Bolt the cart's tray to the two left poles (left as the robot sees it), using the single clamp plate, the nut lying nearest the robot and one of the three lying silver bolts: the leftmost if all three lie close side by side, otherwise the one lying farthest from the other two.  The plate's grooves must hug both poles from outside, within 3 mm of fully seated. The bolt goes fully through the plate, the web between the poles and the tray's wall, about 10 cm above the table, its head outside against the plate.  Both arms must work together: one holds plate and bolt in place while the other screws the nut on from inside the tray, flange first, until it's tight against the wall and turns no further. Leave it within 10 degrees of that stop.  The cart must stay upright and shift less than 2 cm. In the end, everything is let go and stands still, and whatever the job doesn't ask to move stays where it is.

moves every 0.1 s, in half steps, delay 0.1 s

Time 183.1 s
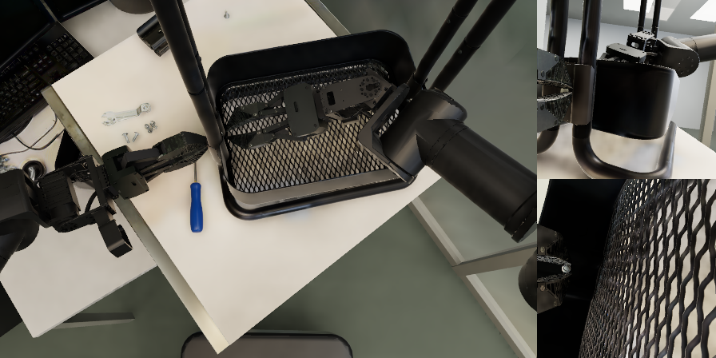C574 R483677320410543493519524405010e586628255 L477677317591504541502599487005e384655221

R488498497
R490498495
R490498495
R488498497
R488498497
R490498495
R490498495
R488498497
R488498497
R490498495
R490498495
R490498495
R490498495
R490498495
R490498495
R490498495
R490498495
R490498495
R490498495
R490498495
R488498495
R490498495
R490498495
R490498495
R490498495
R490498495
R490498495
R490498495
R490498495
R490498495
R490498495
R490498495
R490498495
R490498495
R490498495
R490498495
R490498495
R490498495
R490498495
R490498495
R488498495
R490498495
R490498495
R490498495
R490498495
R490498495
R490498495
R496498498500500500508
R500498500500500502508
R504498500502500502507
R502498500502500502505
hold
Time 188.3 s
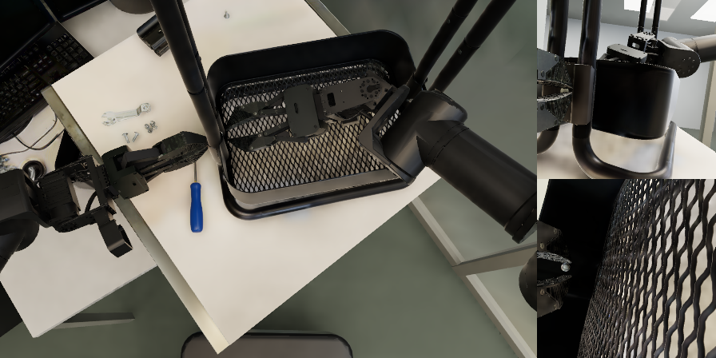C574 R483677320410542493519525405017e587628255 L477677317591504541502599487005e384655221

hold
R498498502502500500494
R498498502502500500494
R498498502502500500495
hold
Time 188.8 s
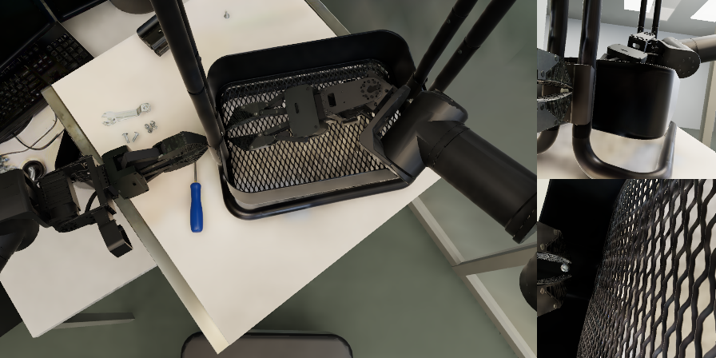C574 R483677320410542494519526405013e587628255 L477677317591504541502599487005e384655221

R496498500
R492498498
R488498497
R486500495
R488500495
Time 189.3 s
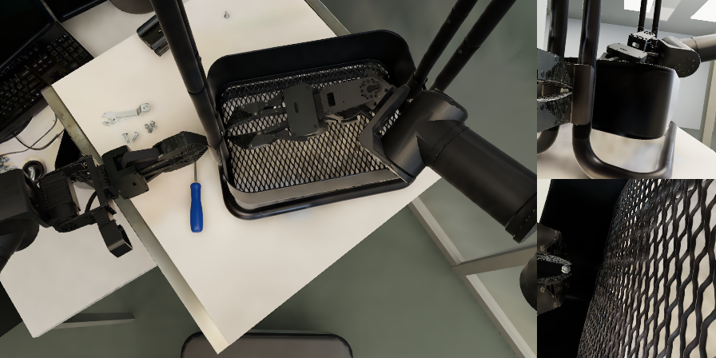C574 R483677320410543494519526405011e587628255 L477677317591504541502599487005e384655221

R488498495
R488498495
R488500495
R490500495
R490500495
R488500495
R488500495
R490500495
R490500495
R488500495
R488500495
R490500495
R490500495
R488500495
R488500495
R490500495
R490500495
R488500495
R488500495
R490500495
R490500495
R488500495
R488500495
R490500495
R490500495
R488500495
R488500495
R490500495
R490500495
R488500495
R490500495
R494500494
R494500496
R496500496
R496500496
R496500496
R496500496
R496500496
R496500496
R496500496
R496500496
R496500496
R496500496
R496500496
R496500496
R496500496
R496500496
R496500496
R496500496
R496500496
R496500496
R494500496
R490500495
R488500493
R488500495498498502495
R488500495500498502495
R490502493500498500495
R489500491500498500495
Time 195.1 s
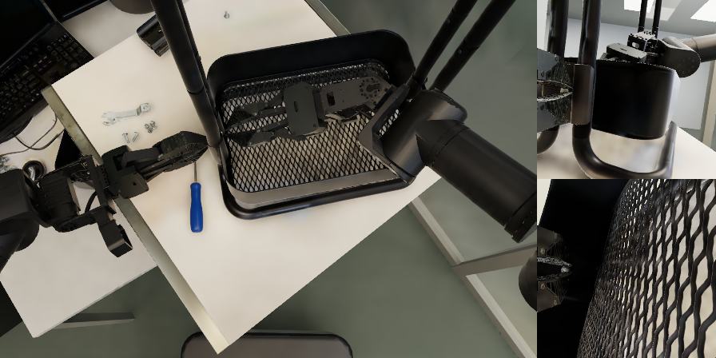C574 R483677321410543495518526405006e587628255 L477677318591504541502599487005e384655221

R489500491498498500495
R490498493
R488498493
R490498493
R489498491
R489498491500498502506
R490498493
R490498493
R489498491
R489498491
R489498491
R490498493
R490498493
R489498491
R489498491
R489498491
R489498491
R490498493
R490498493486498499500
R489498491472498496500
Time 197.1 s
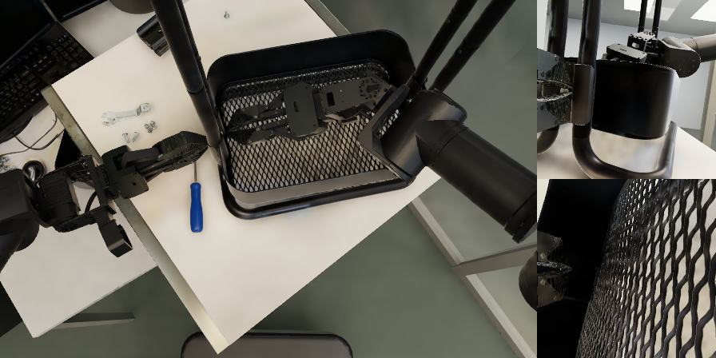C574 R483677321410543493518522404000e585627256 L477677318591504541502599487005e384655221

R488498493468498494500
R488496493468498494500
R488496493468496494500
R488496495468496494500
R488496495468498496500
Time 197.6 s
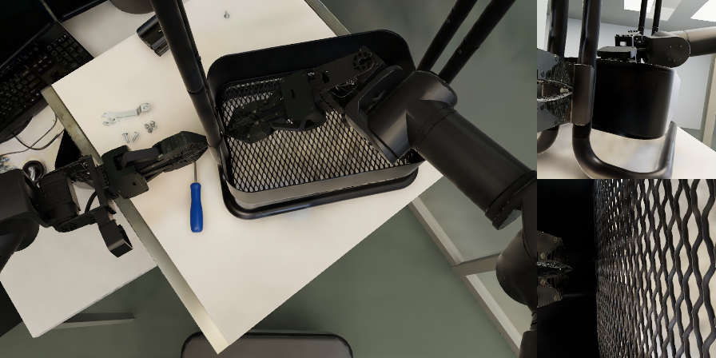C574 R483678321413544480518492402000e576626259 L477677318591504541502599487005e384655221

R488494495468498496500
R488494495468498494500
R486494497468498494500
R486494497482498497500
R486496497
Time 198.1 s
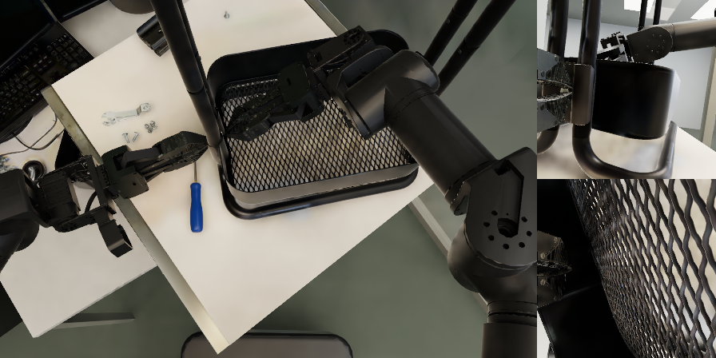C574 R483678320415542468518466408000e564626262 L477677318591504541502599487005e384655221

R488496497
R488496497
R488496497
R488496497
R488494497
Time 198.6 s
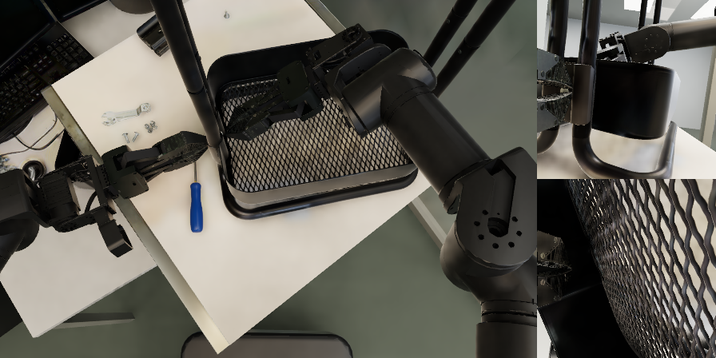C574 R483678320415543468518466408000e562626262 L477677318591504541502599487005e384655221

R488494497
R488496497
R488496497
R488494497
R488494495
R488496495
R488496497
R488494497
R488494497
R488496495
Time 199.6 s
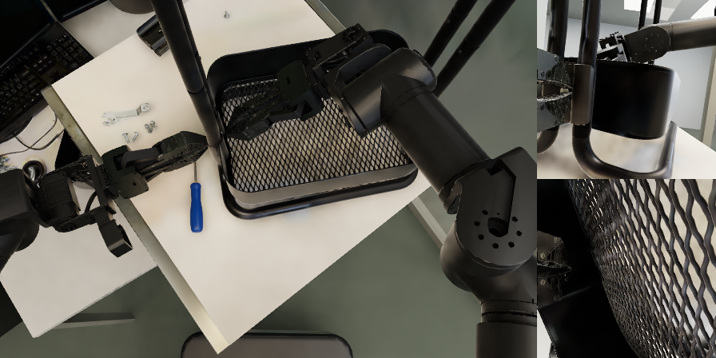C574 R483678320415543468517466408000e562626262 L477677318591504541502599487005e384655221

R488496495
R492494496498500502490
R496494498
R500494500
R502494500
R504494500
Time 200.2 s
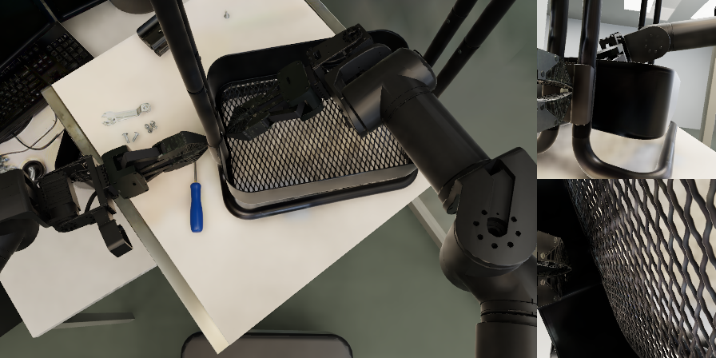C574 R483677320415542468518465408000e562626262 L477677318591504541502599487005e384655221

R504494502500500502514
R506494502500500502511
R506496502500500502510
R504498504
R504498504
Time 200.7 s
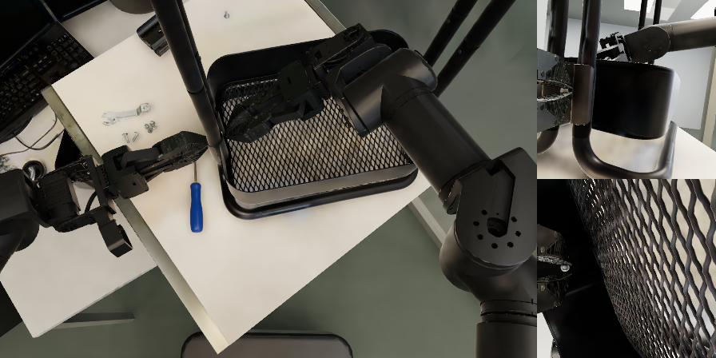C574 R484677320415541467519466408010e562627262 L477677318591504541502599487005e384655221

R504498504
R504498502
R502498502
hold
hold
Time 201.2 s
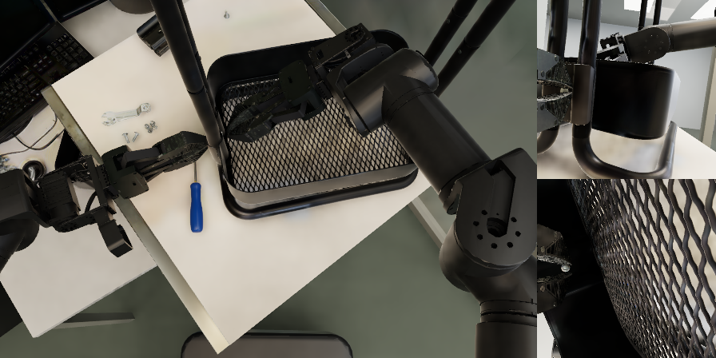C574 R484677320415541467519466408011e563627262 L477677318591504541502599487005e384654221

hold
R512496503504500500500 L490498497
R520492505508500502500 L478498493
R524492507512500501500 L472498494
R522494505510500501500 L468500502
R518490503508500502500 L468502504
R512486503508500502500 L468502504
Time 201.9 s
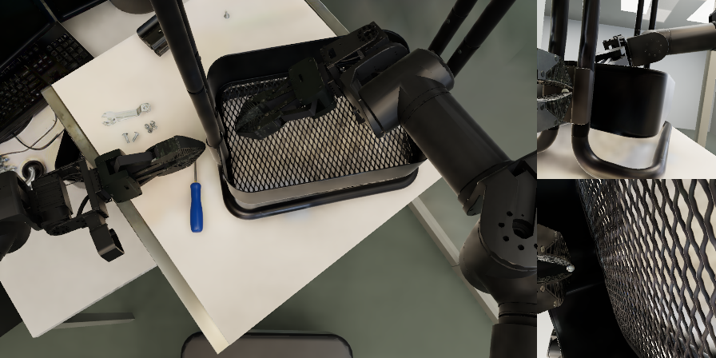C574 R488675321414542471519473406011e569625261 L474676315592503539502599487005e383653220

R510484501508500502500 L470502504
R510486501508500502500 L472502506
R510490501506500500500 L474500506
R508490502506500500500 L474500506
R504492502 L478502505
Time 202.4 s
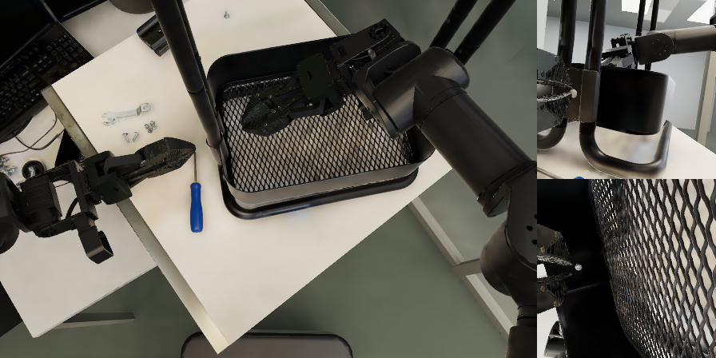C574 R491672322414543473519478404011e574624260 L470675314592503539502599487005e381652219

R504492500504498502500 L478502505
R504492502 L480502505
R506492502504500500500 L478502507
R506492504 L480502505
R508490504504500500500 L480500505
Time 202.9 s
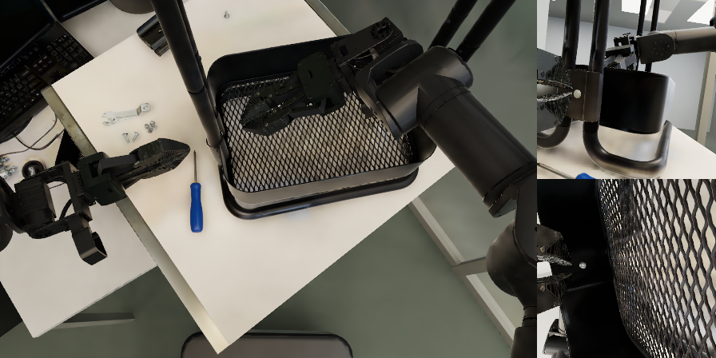C574 R491670321413542473520480404011e575623260 L468675314592503540503599486005e381651219

R506492504504500500500 L482502505
R506494504 L482502505
R506494504504502500500 L482502507
R506494504 L482502507
R506492504504500500500 L484502507
